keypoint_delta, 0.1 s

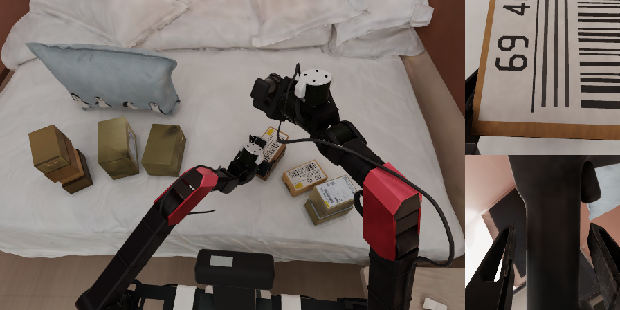R 82 488 499, -45 27 85, -40 79 -47, 44. L 94 815 491, 48 54 69, 82 1 -57, 80. Camera 919, -2 85 52, 100 2 0

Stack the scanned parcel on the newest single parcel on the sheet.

R500500500482534479517465520 L502516503471496522528497481
